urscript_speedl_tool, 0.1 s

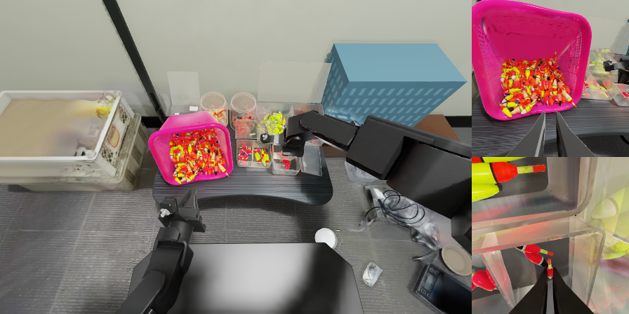R 200 641 399, 15 97 21, 14 -23 96, 5. L -115 533 194, 13 22 97, 98 -14 -10, 12. Base. Camera 656, 0 87 50, 100 0 0

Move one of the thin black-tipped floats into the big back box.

speedl(in_tool([0.007, -0.001, -0.005, 0.00, 0.00, 0.00]), a=5) # right
rq_move(255) # right
speedl(in_tool([0.000, 0.000, 0.000, 0.00, 0.00, 0.00]), a=5) # left
rq_move(222) # left
set_base([0.000, 0.000, 0.00])
